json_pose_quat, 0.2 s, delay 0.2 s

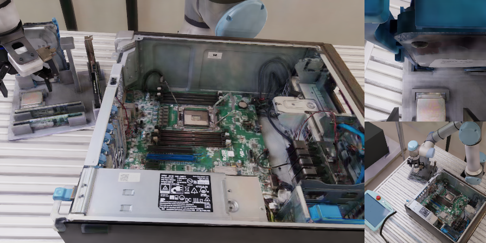R 253 -419 37, -6 -2 -100, -24 97 0, 88. Camera 759 -129 472, -69 9 -72, 6 100 7
{"arm": {"position": [0.253, -0.419, 0.037], "rotation": [0.032, 0.120, -0.992, 0.004], "gripper": 0.088}}

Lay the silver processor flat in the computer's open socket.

{"arm": {"position": [0.254, -0.418, 0.029], "rotation": [0.032, 0.123, -0.992, 0.004]}}
